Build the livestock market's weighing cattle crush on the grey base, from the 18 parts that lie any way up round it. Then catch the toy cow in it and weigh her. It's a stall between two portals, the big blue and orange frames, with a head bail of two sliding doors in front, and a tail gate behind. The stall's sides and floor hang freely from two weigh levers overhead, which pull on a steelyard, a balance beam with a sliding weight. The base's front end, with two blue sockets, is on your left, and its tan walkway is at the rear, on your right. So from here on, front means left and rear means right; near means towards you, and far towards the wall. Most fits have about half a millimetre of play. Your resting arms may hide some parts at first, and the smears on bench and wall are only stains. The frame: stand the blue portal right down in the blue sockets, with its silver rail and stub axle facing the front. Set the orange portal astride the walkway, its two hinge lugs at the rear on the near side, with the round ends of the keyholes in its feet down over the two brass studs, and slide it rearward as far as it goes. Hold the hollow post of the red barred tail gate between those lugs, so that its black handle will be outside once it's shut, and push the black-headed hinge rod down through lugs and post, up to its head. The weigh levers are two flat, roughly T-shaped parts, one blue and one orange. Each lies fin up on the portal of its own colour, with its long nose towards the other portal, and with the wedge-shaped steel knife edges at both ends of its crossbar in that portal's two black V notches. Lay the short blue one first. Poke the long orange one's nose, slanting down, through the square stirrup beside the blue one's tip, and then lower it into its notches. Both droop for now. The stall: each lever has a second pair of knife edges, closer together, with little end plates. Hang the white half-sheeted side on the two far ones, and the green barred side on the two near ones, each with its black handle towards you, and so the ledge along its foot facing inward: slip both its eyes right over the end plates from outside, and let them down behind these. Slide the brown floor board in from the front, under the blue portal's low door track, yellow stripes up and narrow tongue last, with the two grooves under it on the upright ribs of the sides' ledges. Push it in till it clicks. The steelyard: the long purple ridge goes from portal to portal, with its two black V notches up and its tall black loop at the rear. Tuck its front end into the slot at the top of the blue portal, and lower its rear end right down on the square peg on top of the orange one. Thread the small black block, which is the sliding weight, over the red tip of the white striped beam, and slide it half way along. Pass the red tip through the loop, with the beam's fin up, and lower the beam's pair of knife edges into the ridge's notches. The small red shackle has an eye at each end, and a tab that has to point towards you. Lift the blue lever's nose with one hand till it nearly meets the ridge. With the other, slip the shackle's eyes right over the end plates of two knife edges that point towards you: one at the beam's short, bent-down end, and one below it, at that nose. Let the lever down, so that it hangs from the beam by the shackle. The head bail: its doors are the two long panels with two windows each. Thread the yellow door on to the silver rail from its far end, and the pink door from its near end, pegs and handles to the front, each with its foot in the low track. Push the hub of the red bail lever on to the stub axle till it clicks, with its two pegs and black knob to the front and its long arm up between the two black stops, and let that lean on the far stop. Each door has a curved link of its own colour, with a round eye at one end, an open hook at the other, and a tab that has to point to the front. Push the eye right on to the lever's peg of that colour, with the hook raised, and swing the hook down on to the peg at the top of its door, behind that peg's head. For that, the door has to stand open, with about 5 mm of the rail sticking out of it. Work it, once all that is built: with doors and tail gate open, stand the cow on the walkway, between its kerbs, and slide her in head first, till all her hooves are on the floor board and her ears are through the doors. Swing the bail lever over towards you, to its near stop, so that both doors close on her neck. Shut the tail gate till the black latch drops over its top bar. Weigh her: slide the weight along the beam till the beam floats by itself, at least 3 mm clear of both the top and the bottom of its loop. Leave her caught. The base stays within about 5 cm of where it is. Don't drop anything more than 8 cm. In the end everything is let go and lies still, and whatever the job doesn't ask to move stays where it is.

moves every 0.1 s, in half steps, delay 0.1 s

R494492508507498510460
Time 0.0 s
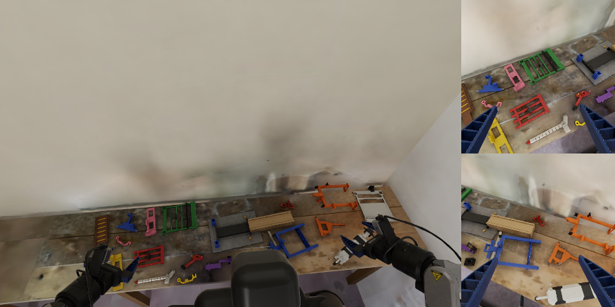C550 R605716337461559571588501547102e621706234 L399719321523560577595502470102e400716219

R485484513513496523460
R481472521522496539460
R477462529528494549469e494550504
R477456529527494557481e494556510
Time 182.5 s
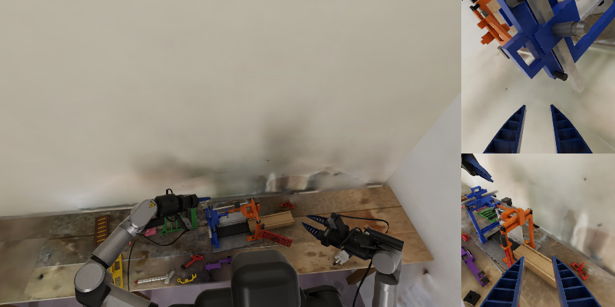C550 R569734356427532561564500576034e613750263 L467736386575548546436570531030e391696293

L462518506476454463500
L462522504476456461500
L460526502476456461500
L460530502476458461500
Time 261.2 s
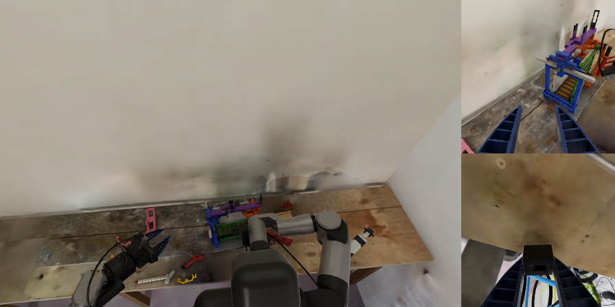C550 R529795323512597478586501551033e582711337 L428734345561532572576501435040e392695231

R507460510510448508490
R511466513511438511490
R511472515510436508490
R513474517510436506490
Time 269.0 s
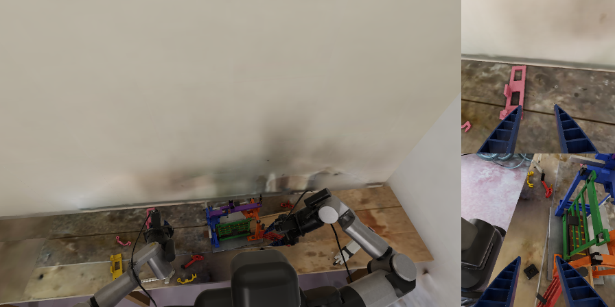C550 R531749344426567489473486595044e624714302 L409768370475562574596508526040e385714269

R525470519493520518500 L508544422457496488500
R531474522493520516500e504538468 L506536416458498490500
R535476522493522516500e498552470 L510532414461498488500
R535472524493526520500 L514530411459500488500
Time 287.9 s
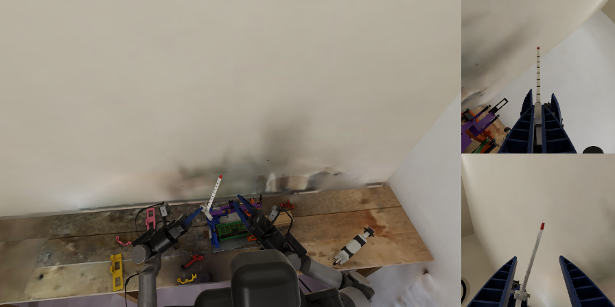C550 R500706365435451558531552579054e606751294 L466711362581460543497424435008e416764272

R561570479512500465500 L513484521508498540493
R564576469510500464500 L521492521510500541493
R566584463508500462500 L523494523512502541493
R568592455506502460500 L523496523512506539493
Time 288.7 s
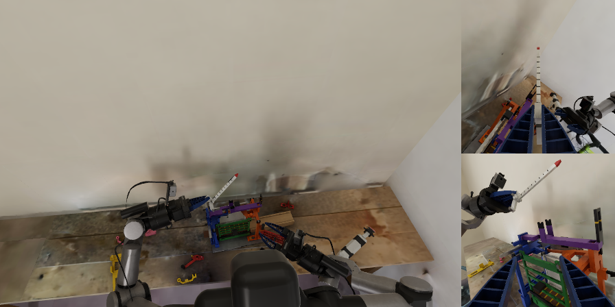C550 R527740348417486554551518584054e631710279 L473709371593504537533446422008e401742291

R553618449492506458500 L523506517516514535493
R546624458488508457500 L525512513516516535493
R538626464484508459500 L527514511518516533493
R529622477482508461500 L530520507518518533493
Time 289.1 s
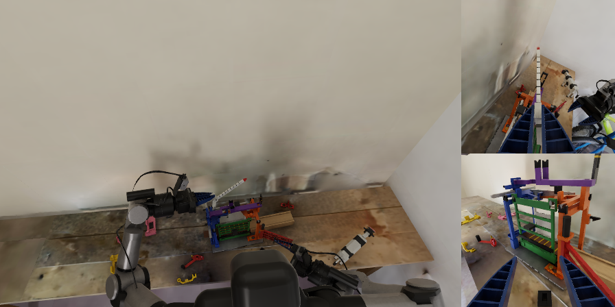C550 R537765338419515557558505581054e632702275 L478711374593523528535465413008e402732302

R521618489480508463500e497556438 L528522505518518533493
R508586500483506473500e494570428 L526524505518518531493
R505554512489508483500 L522526503516518531493
R497534514491506488500 L516522503517518529493
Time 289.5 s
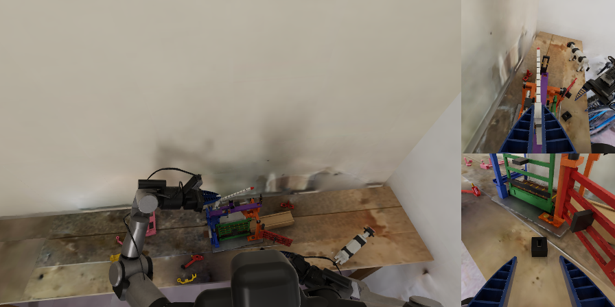C550 R540787336429542556562500579054e631712264 L483717375588542521529486405008e406725310

R495522514492506492500 L512516503517520527493
R491510516498506496500 L514518499511514519493
R485508513e468556468 L518518495505506512493
R475506519 L514524495502504506493
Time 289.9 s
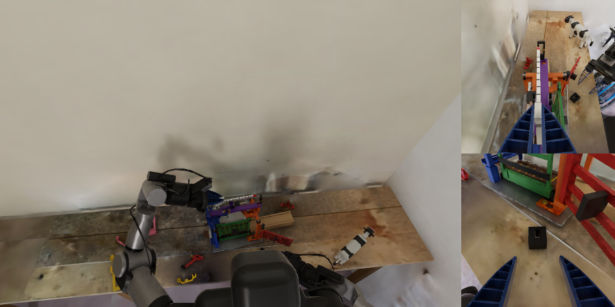C550 R539793337433550555564500577054e624727251 L486721374582554516520499402008e409720314

R469508524 L508526496
R481504517 L502520498
R494498508 L502508498
hold
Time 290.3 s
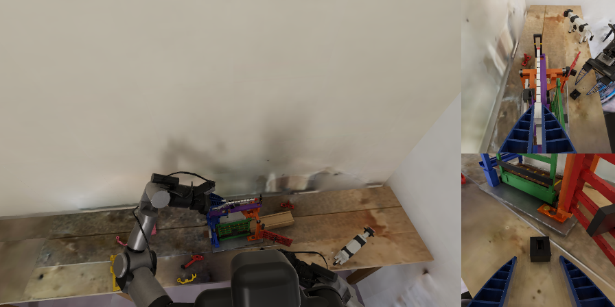C550 R534794340433549556564500577054e619737250 L487725374582556515518500402008e409722314

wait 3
R491512516
R481524527500498500500
R471526529
R469524528
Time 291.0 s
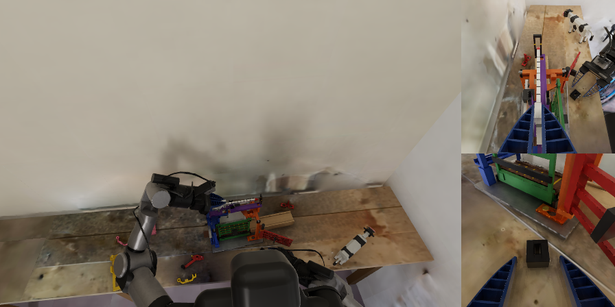C550 R532797343433549556564500577054e617741252 L487725374582556515518500402008e409722314

R475516521
R483512515e491518520
R492506508e499506514
R498504500
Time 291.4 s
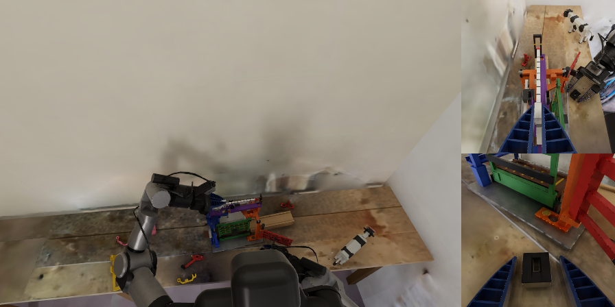C550 R527800347433548556564500577054e613748256 L487725374582556515518500402008e409722314

R500504498
R500504498
R502504498
R502504498
R500504498
R500504498
R500504498498498500460
R500504498498498500460
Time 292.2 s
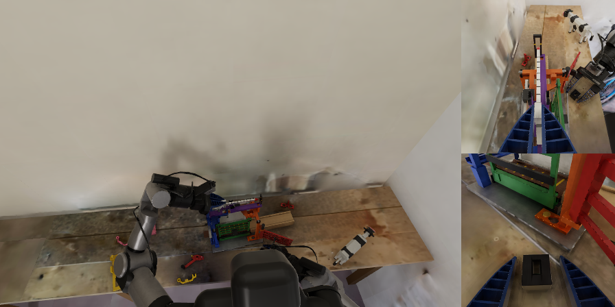C550 R527800348432548555563500577047e613748256 L487725374582556515518500402008e409722314

R502504498500500500461
R502504498500500500471
R502504498498500500471
R502504498498500500471
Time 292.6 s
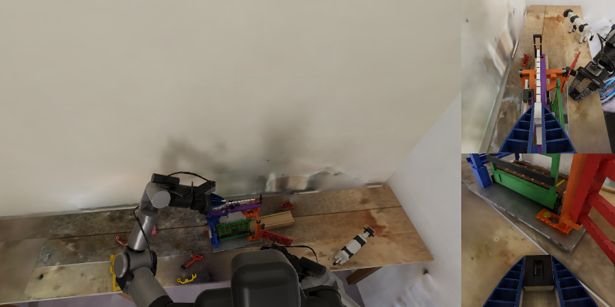C550 R527800348432548555563500578030e614747257 L487725374582556515518500402008e409722314

R502504498
R502504498
R502504498
R502504498
R502504498
R502504498
R502504498
R502504498
R502486498 L500498500
R502468498 L500496500
R499456490 L500492498502500500493
R497452484 L498490498
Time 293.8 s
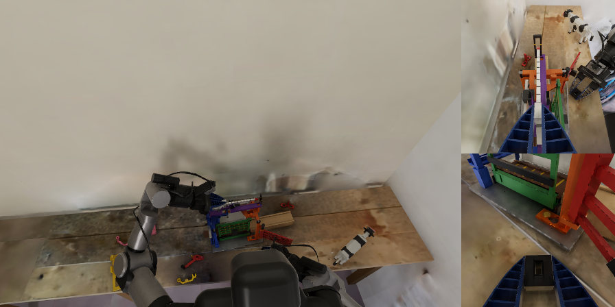C550 R528797347433550555563501577030e614746256 L487724374582556515518500402008e409722314

R493456476500500504490 L496488498
R489456473498500508490 L496486498502500498493
R471444485483502527490 L496486498
R454432496468504546490 L496488498504500500493
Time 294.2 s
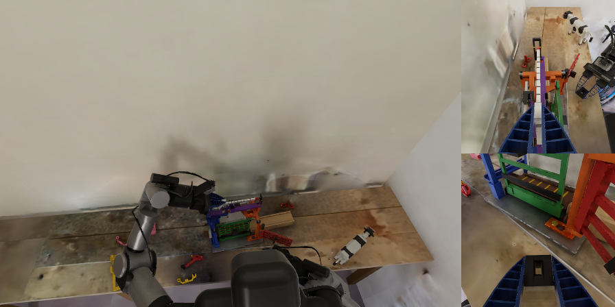C550 R526789342430548553564508577030e616743253 L487722373582555516518501402008e409721314

R461408522468504540490e531484570 L496486498
R474396539469504528490e528482584 L496484498504500498493
R476382543477500521490 L494486498506500498493
R480386541479500517490 L492488498508500498493
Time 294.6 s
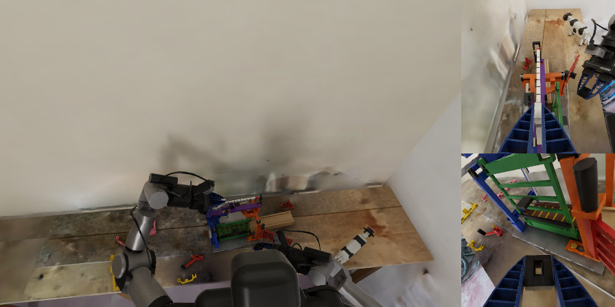C550 R519772345420541544560545566030e620740266 L487720373582554517518504402008e408721313

R478382539477502515490 L488490497508500498493
R476376535475504515490 L486488497510500497493
R478372535471506513490 L484486495510500497493
R482376539467508510490e503432608 L482486493510500499493
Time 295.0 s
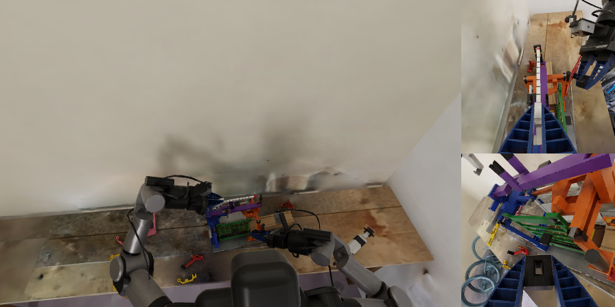C550 R515750352417542537556566550030e622735284 L485718372583551520518510402008e406721311

R497386556466510508490e497422602 L480486493512498499493
R512398571464512506490 L480484493512498499493
R522402577462516504490 L480488493512498501493
R524404575460518504490 L482488493512498501493
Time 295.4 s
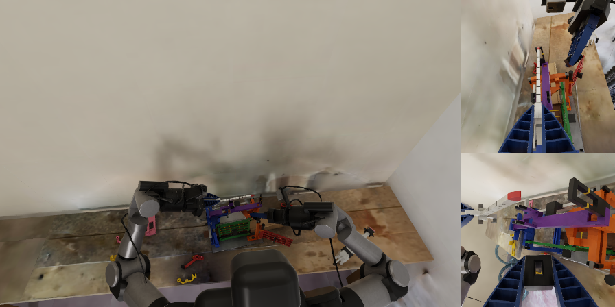C550 R516730363418548531555580522030e621721304 L482715371584549525518518403008e403722308

R524412573458522504490 L484492493512498501493
R523420569456524504490 L486494495512496501493
R521434563452526502490 L488496495510496501493
R521444561450528503490 L490496496510496502493
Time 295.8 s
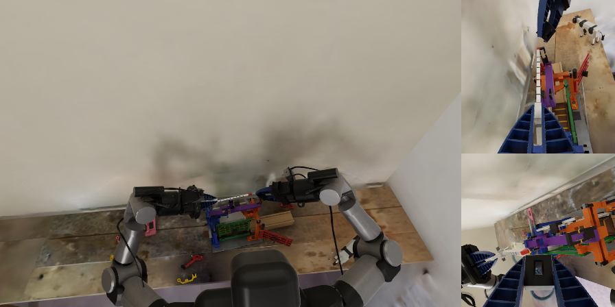C550 R522716377422557526555582483030e614708317 L479713369583547530520526406008e401724305

R511462555452530504490 L492498498510496502493
R505476550450532503490 L492498498508498502493e498512492
R502488534450532501490 L492498498506498502493
R501492520450532501490 L496496496506498500493
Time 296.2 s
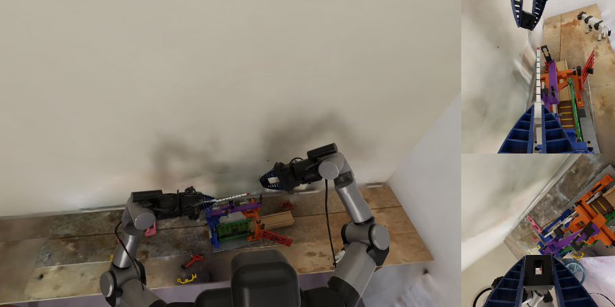C550 R526711388427566520544567441030e605699326 L478712369582546535521532408008e399725302

R496494498450532501490 L496498498506496500493
R491492482450532501490 L494500500506496502493
R476524467470518502490 L494500500
R464558462490506501490 L496500500504498500493
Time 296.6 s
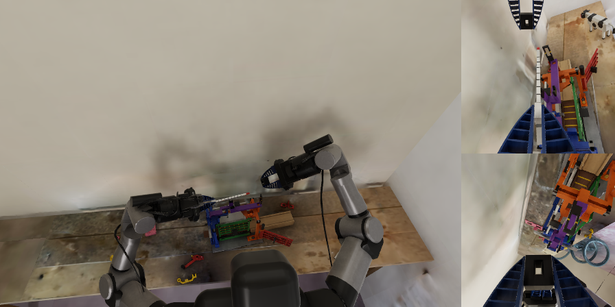C550 R526712387431571512526540412030e600695330 L478712368581545538523536409008e399726301

R458548466 L496500500
R453514478e490522507 L496500498504498502493
R469496488e488514509
R484492491
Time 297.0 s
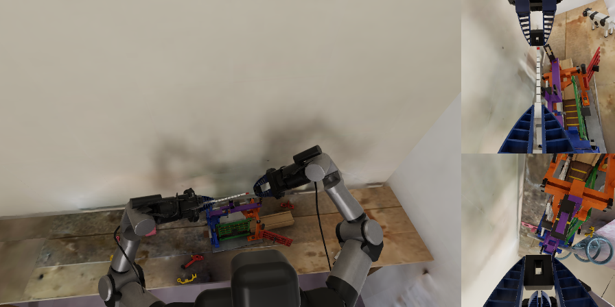C550 R518719382431572511524537410030e601700329 L477712368580545540523538410008e398726300

R496494498
R496494498
R496494498
R494494498
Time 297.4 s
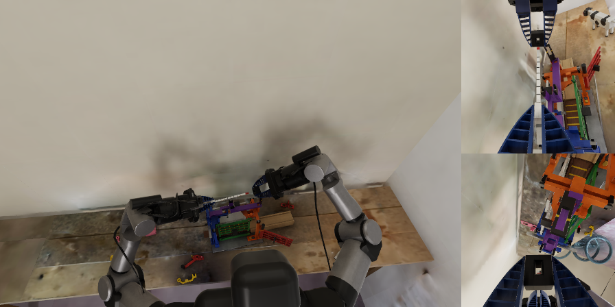C550 R518719382431572511525537410030e601701329 L477712368580545540523538411008e398726300

R496496498
R496496498
hold
hold
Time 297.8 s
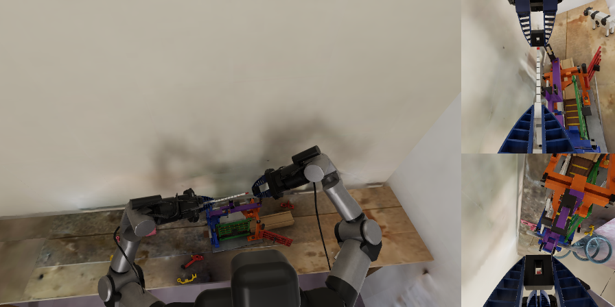C550 R517719382431571511525537411030e601700329 L477712368580545540524539411008e398726300

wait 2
R494502500504506490490
R486504499507510478490
R484504495509510474490
R482504495511510475490
R490504498507504484490
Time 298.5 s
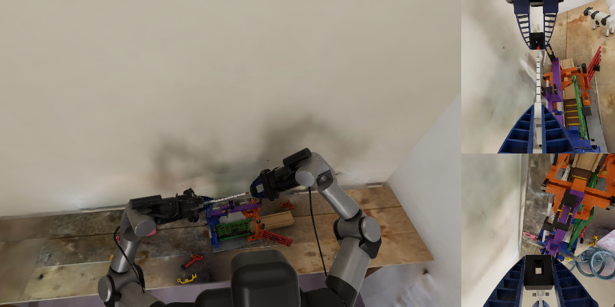C550 R515719382443580519523538411030e599696330 L477712368580545540524539411008e398726300

R496502498
hold
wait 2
R498502500
R494500500
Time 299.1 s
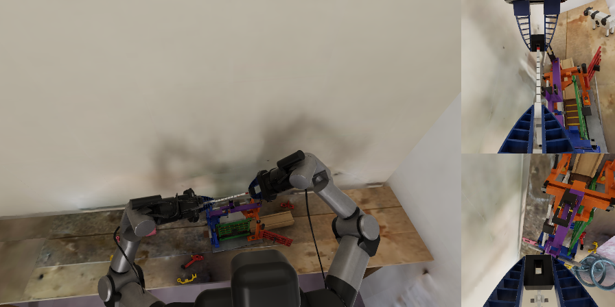C550 R513719381446582521524539411030e597694331 L477712368580545540524539411008e398726300

R492500498
R494502498500498500490
R494502498
R492500498
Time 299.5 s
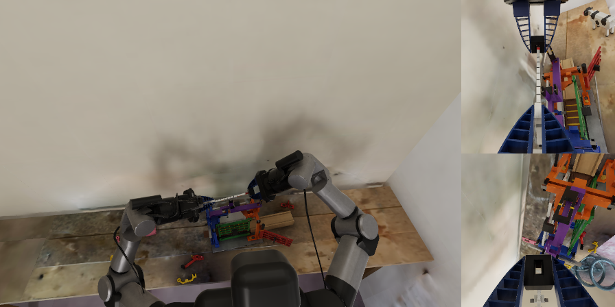C550 R512720381446582521525539411030e596694332 L477712368580545540524539411008e398726300

R492500498
R492500500
R492500500
R492500498
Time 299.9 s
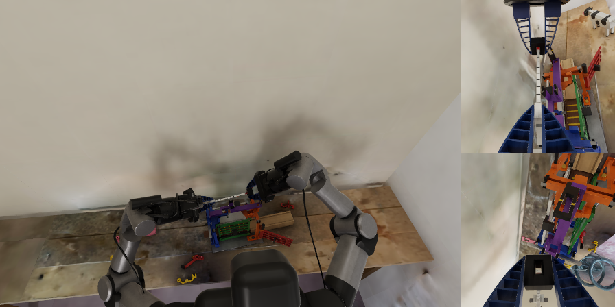C550 R511720381446582521525539411030e595694332 L477712368580545541524539411008e398726300

R492500498
R490500498
R490500498
R490500498
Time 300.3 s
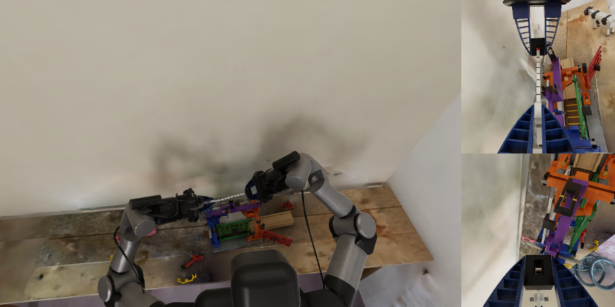C550 R510720380446582521525539411030e595694332 L477712368580545541524539411008e398726300

R490502498
R492502498
R492500498
R492500498
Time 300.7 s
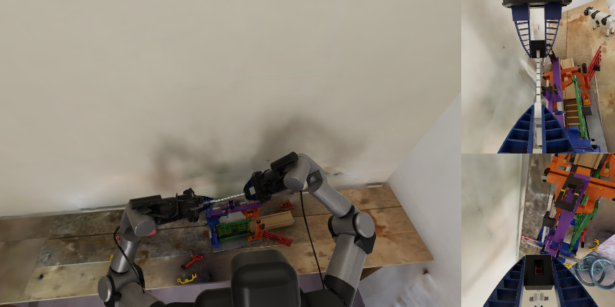C550 R508720380446582521525539411030e594694333 L477712368580545541524539411008e398726300

R490500498
R490500498
R494500500
hold
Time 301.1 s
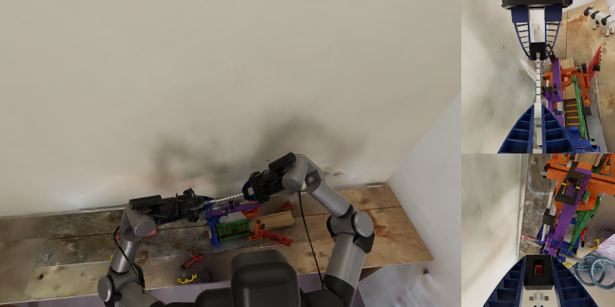C550 R507720379446582521525539411030e593694333 L477712368580545541524539411008e398726300

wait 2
R486500497
R474500493
R466500490
R465500488
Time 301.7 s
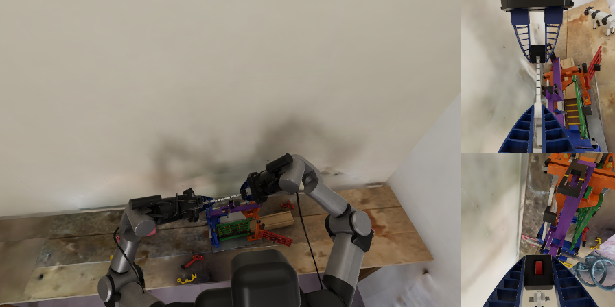C550 R504720379447582521524539411030e591694334 L477712368579545541524539411008e398726300

R455498484 L504500498
R449494479500494504490 L506498498
R467498488
R466500490
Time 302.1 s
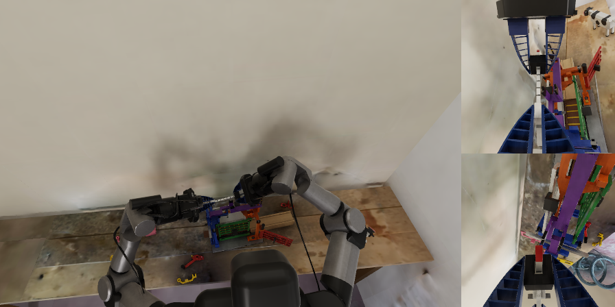C550 R497720377446582521525539411030e587694336 L477712368580545541524539411008e398726300

R466500490
R468500490
R482498495
R494498498
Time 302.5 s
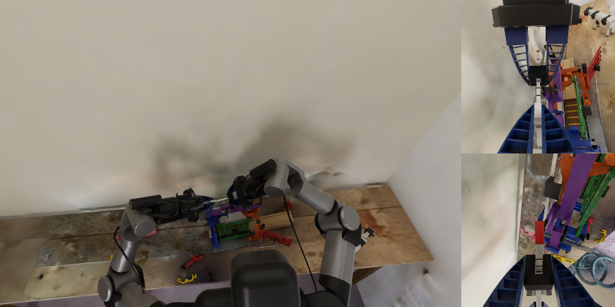C550 R490720375446582521525539411030e583693337 L477712368580545540524539411008e398726300

hold
hold
R500500500500500500514
R500500500500500500508
R500500500500500500506
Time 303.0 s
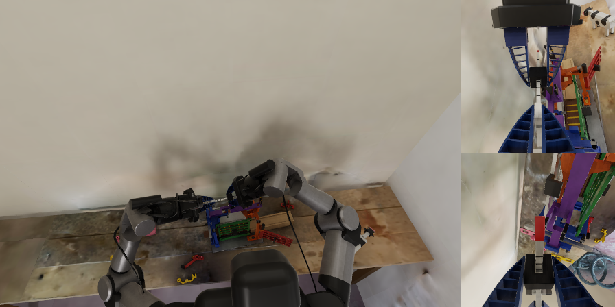C550 R490720375446582521525539411035e583693337 L477712368580545540524539411008e398726300

hold
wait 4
R508490498
R514478495
R522464493
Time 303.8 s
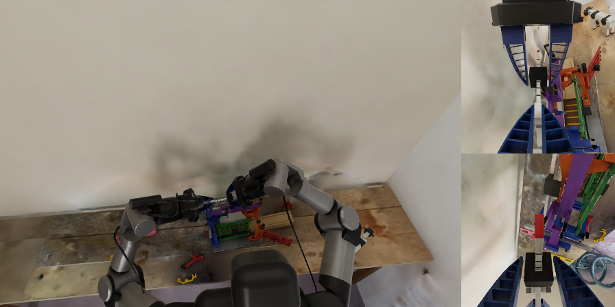C550 R491719374446582520525539411038e583692337 L477712368580545540524538411008e398726300

R528458491
R518474497
R508490500
hold
